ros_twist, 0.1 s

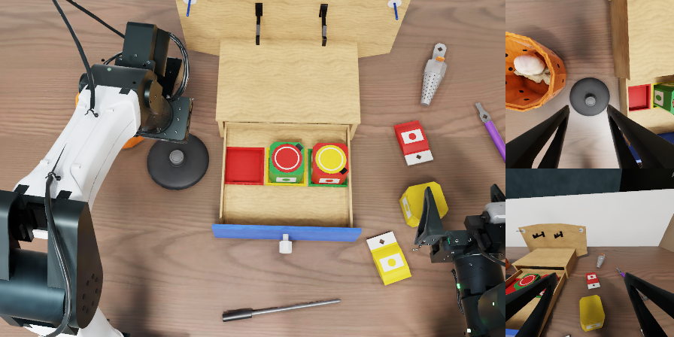R 242 -245 193, 100 5 -7, 5 -100 -3, 91. L 388 192 114, 27 -5 -96, -15 -99 1, 53. Camera 11 34 915, 35 2 -94, 1 -100 -2

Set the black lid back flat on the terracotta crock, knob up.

right_twist: {linear: {x: 0.000, y: 0.000, z: 0.000}, angular: {x: 0.00, y: 0.00, z: 0.00}}
right_gripper: {position: 0.091}
left_twist: {linear: {x: 0.016, y: 0.010, z: -0.052}, angular: {x: -0.02, y: -0.01, z: 0.00}}
left_gripper: {position: 0.053}
